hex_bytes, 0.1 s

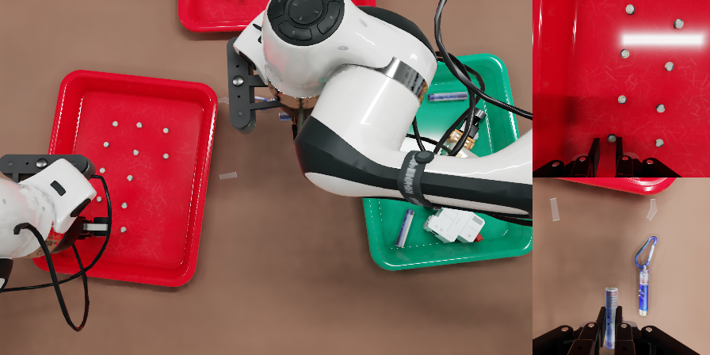R 36 799 211, 2 100 -1, -5 1 100, 13. L -309 841 33, 0 100 0, 100 0 1, 21. Camera 865, -2 99 14, 100 2 0

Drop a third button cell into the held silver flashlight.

8027FB84C8087FD807FFC800800800800800800C60
